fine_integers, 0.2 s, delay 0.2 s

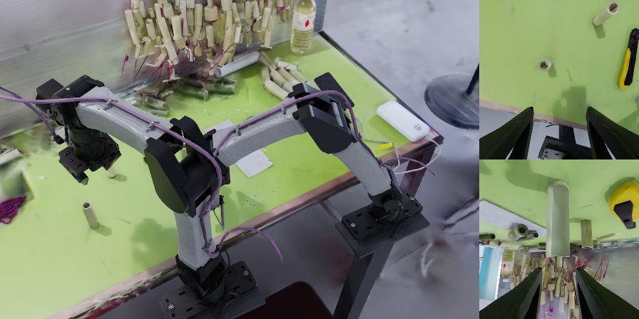R 274 112 105, 73 -28 -62, 35 94 -2, 32. L 279 369 206, 17 6 -98, 34 -94 0, 52. Camera -454 382 1014, 59 -29 -75, -44 -90 0
27384,11174,10519,3896,22168,-2121,3220,27918,36912,20644,-30526,-5347,-2706,5218

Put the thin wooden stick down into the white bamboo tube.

27375,11172,17286,3987,22135,-1927,3244,27922,36913,20644,-30525,-5355,-2710,5326
